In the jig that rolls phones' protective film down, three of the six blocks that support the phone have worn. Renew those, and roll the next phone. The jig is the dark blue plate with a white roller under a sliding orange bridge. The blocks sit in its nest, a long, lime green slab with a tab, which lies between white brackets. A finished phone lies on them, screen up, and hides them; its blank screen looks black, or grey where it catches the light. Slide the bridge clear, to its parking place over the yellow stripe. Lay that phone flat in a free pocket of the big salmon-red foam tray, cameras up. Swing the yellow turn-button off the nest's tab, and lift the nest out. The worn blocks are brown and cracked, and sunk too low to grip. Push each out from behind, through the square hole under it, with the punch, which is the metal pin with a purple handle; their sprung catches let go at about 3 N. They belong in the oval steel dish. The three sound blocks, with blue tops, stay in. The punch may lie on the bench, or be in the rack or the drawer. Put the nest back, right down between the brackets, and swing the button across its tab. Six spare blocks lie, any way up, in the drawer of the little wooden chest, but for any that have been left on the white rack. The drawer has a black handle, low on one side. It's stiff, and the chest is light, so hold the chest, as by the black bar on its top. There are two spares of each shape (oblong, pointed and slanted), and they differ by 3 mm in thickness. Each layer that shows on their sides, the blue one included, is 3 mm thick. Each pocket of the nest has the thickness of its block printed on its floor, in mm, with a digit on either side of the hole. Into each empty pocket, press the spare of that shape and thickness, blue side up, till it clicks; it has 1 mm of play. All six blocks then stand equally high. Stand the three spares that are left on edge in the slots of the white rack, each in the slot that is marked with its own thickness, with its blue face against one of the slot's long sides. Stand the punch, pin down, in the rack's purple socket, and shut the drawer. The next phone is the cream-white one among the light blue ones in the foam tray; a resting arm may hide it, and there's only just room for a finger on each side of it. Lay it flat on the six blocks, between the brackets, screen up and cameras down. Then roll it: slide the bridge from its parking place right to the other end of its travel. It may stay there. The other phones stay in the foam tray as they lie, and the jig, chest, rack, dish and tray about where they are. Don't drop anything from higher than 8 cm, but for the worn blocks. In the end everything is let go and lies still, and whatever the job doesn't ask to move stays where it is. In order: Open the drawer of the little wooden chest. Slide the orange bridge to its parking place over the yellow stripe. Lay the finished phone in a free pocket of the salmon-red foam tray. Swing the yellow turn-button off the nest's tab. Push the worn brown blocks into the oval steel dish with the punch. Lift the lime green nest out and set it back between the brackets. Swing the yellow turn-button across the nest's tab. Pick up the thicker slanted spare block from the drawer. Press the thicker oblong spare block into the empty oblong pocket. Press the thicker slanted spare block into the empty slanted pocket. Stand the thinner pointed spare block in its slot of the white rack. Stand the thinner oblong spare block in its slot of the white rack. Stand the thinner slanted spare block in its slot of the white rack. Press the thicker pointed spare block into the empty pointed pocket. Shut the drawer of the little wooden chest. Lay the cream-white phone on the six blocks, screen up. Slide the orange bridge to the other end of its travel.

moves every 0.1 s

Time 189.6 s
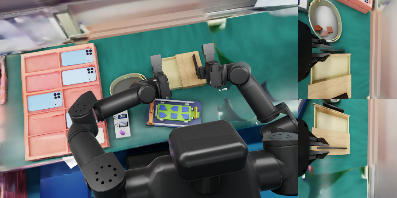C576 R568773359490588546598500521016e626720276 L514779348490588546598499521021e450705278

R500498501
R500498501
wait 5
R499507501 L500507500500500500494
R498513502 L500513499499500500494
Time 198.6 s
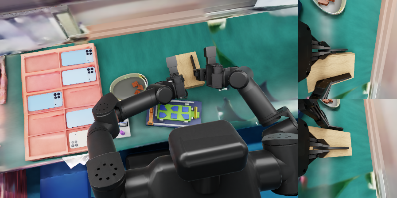C576 R565781359476587543596516522011e628720273 L538788352504587549597485519009e468713280

R495499499500499501514 L500498500500501500514
R494499499500499501506 L502497500500501499508
R495499499 L502498501500500499505
R496498500
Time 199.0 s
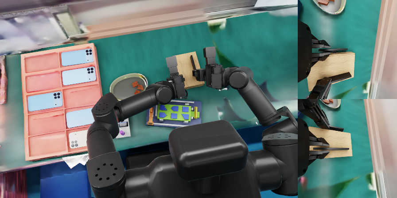C576 R564781358475587543596516522017e628720274 L538788352504587549597485519017e468712280

R496498500
R496498500 L502499500
R497490500 L501489500
R497481500 L501480500
R498482501 L492481502
R499488501 L485486502
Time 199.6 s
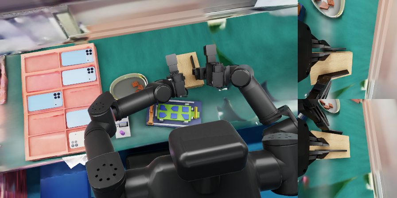C576 R563775358474587543596517522017e628720274 L537782352505587548597484519017e463711280

R501495501 L464488495498496499511
R502498501 L449487489497493497511
L441489480496488496516e453504466
L442491472494485495511e456506459
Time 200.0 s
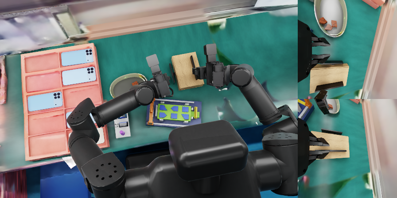C576 R563774358474587543596517523017e628720274 L516776346502590544593481532032e447710271

L445494465493483493514
L445494464493481493509
L448496460492480494512
L448497459492480495508
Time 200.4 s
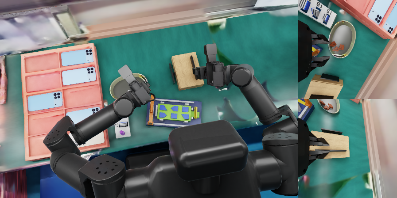C576 R563774358475587543596517523017e628720274 L494774330500594535578478559047e432708254

L449499457492479495511
L449499456492478496508
L451500455492478496511e476482458
L451501455493478497508e478478460
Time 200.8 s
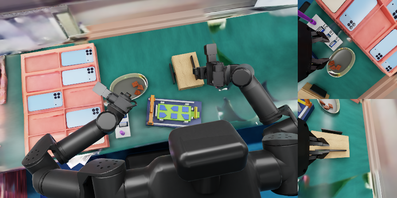C576 R563774358475587543596517523017e628720274 L473774312497597524552481583060e421701238

L450502454493477498511
L451503454493477498507
L451504455493478499511
L450504455493478500508
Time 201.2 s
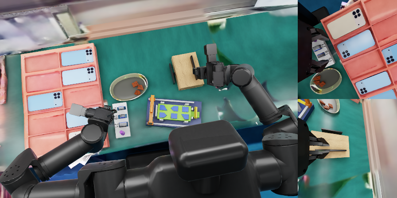C576 R563774358475587543596517523017e628720274 L453775294494599513520489597072e413686226

L449505457493478501506
L448505457493478502500
L453505463494481502500
L457505468495484502500
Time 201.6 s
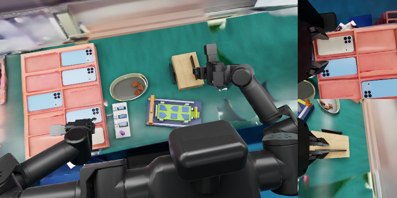C576 R563774358475587543596517523017e628720274 L434778277492600502490498599076e409671223

L468504478497488502500
L478503486498493502500
L490502493499497501500
L496501497
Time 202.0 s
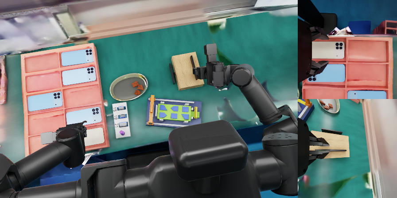C576 R563774358475587543596517523017e628720274 L426779273490600499481499598076e408665223

hold
hold
L500503499
L500505499499500501500
L500506499
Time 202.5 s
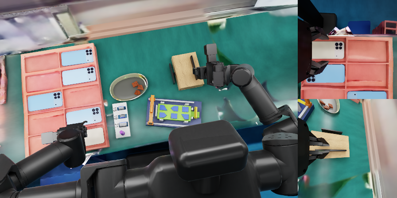C576 R563774358475587543596517523017e628720274 L426780272489599498481500598076e408667223

L501506499
L500506499
L501507499499500501500
L501507499
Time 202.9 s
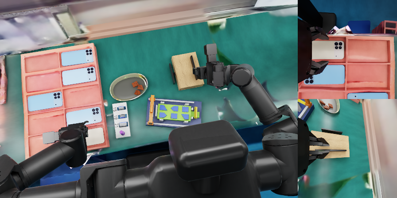C576 R563774358475587543596517523017e628720274 L427782273488599498481500598076e409670222

L502508499
L500505499
L500504498
L500504499
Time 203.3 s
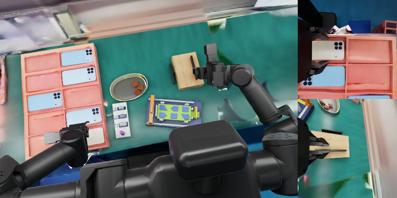C576 R563774358475587543596517523017e628720274 L427784272488599498480500598076e409672222

L500505499
L500506499
L500506499
L501505499
